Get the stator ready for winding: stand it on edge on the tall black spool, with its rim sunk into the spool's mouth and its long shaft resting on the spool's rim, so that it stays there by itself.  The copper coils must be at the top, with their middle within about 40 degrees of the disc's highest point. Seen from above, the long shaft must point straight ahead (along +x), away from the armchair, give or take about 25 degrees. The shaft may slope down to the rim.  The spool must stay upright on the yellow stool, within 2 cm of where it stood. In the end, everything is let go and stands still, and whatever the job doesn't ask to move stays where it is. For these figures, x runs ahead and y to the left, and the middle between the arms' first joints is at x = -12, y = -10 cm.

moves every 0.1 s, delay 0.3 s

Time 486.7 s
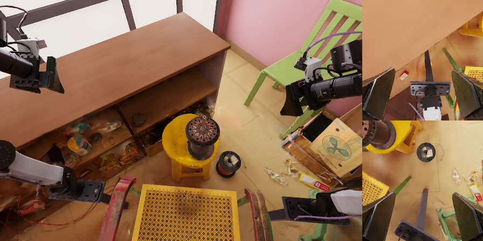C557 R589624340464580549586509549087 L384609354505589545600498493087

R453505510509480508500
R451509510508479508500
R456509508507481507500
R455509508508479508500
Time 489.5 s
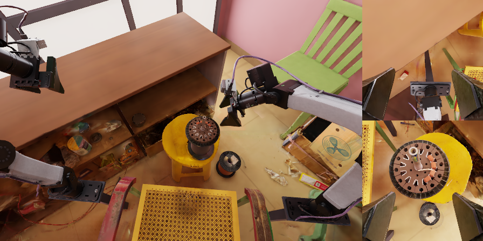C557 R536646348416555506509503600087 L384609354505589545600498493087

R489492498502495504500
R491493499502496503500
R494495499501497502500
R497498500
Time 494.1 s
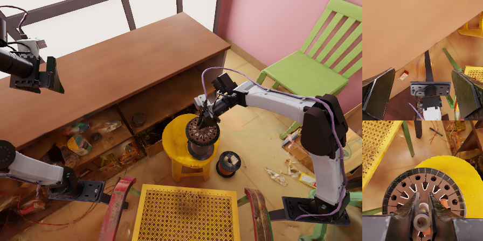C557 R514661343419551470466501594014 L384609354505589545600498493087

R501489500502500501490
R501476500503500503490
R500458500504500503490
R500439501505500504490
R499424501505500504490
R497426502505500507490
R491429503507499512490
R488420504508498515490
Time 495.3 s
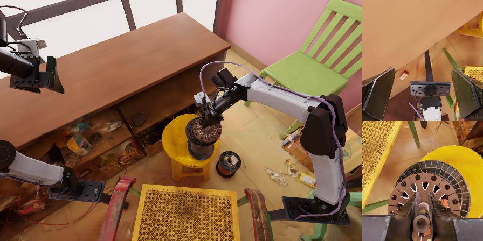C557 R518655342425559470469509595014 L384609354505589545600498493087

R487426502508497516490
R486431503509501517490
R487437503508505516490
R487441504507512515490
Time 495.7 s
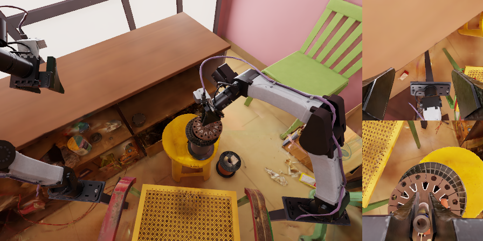C557 R518651343425559470469509595014 L384609354505589545600498493087

R486435507510518516490
R484420509513515519490
R481407512516510522490
R481409514515505522490
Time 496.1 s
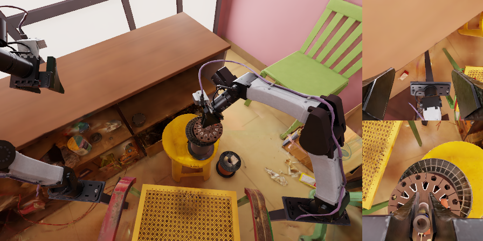C557 R519659341426562475480516597014 L384609354505589545600498493087

R482411513517502522490
R483411511516501522490
R483412509516500522490
R484413508516499521490
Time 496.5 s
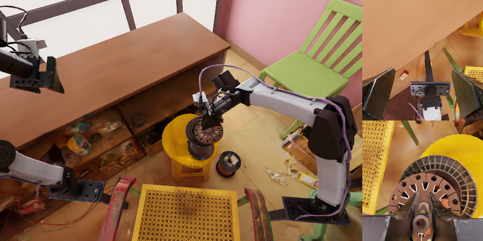C557 R518659342425563480487516598014 L384609354505589545600498493087

R486418507516498520490
R487428506515497518490
R489445508512505514490
R491463510510514509490
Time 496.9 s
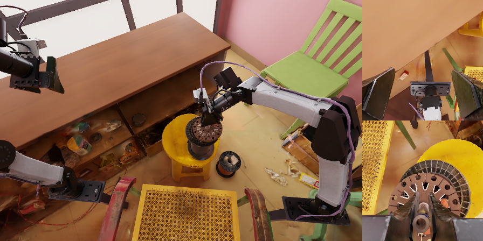C557 R517649343420558484488511599014 L384609354505589545600498493087

R494484511506521505490
R497504511503525500490
R498518515502528497490
R499521522504531497490
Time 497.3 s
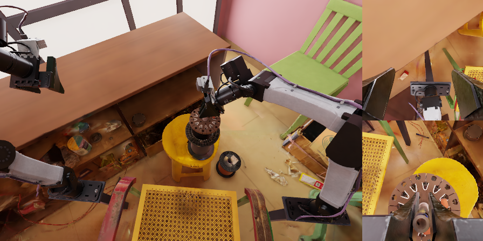C557 R515636343414550493494504600014 L384609354505589545600498493087

R500515527507533498490
R501506531511534501490
R500497533513535502490
R500492534514535504490
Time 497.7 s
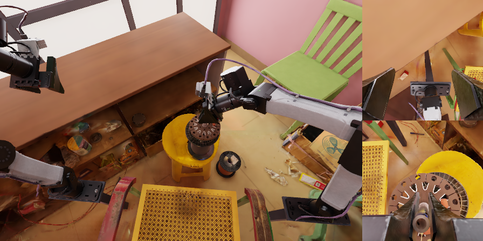C557 R515647340418557508518512598014 L384609354505589545600498493087

R500491535515536504490
R502492535515536504490
R503491534514530503490
R505489534514530503490
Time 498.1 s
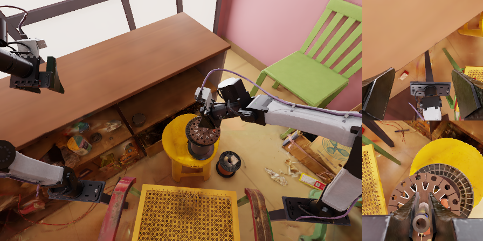C557 R515650341424559525538510592014 L384609354505589545600498493087

R506488535515532503490
R507488534515529503490
R508490533515531503490
R509491533515534502490
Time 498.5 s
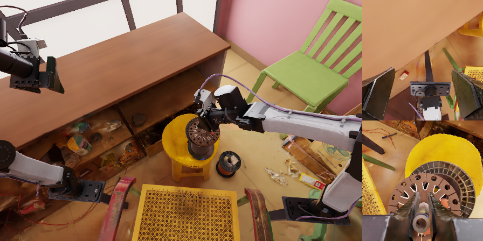C557 R515653343431561540555508583014 L384609354505589545600498493087

R511490534515537502490
R512490534515539501490
R512490534514533501490
R512490534514527501490
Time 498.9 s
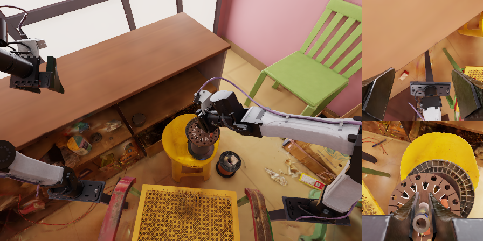C557 R514653343440561552569506572014 L384609354505589545600498493087

R511491534514521500490
R511491533514518499490
R509491532514516499490
R509492531514516499490
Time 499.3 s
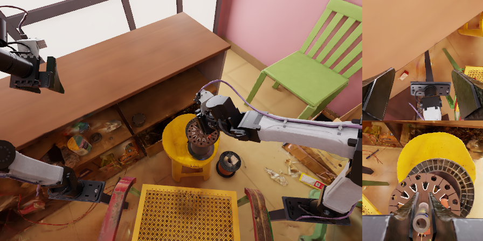C557 R515653343448560560579507561014 L384609354505589545600498493087

R508492530513515499490
R507492528512514499490
R506492524511512499490
R506491521510510500490
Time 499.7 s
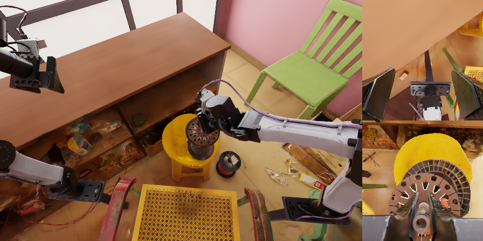C557 R516653345450559564581505559014 L384609354505589545600498493087

R506489517509509500490
R506490513507507500490
R506493510505506499490
R505496506503504499490
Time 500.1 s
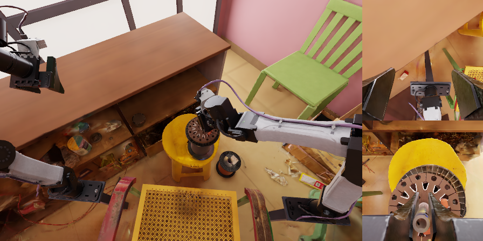C557 R516653349454556569584502554014 L384609354505589545600498493087

R503497504502502499490
R502499502
R500499501
hold
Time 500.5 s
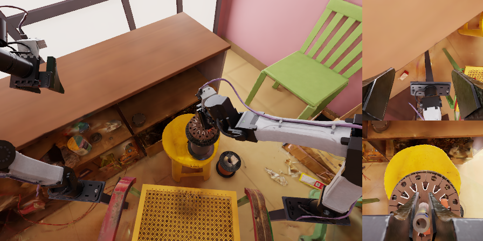C557 R517651351458553574587499550014 L384609354505589545600498493087

R500508500
R500516500
R500522500
R502523498
R505528496
